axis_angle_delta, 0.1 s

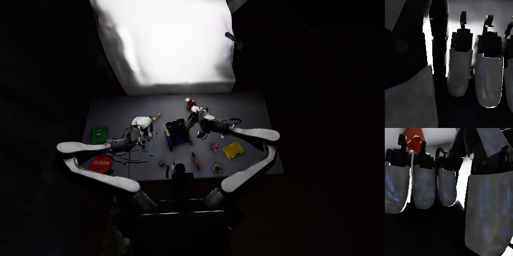R 434 -39 139, 0 85 -53, -93 20 32, 0, tips 40 85 66, 40 60 72, 24 76 9, 40 74 -4, 55 73 -17. L 407 169 94, 0 -69 -73, 100 0 1, 15, tips 33 -91 71, 32 -49 73, 19 -71 12, 33 -72 -1, 47 -71 -13. Camera -169 -33 1194, 48 -3 -88, -4 -100 1

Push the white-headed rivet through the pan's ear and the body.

right position: 0.2 -0.1 -1.5; rotation: -0.51 -0.86 0.05 1.1; index: 0.0 0.0 0.0
left position: -1.1 -1.2 1.0; rotation: -0.17 0.09 0.98 10.7; gripper: 0.0; thumb: 0.0 0.0 0.0
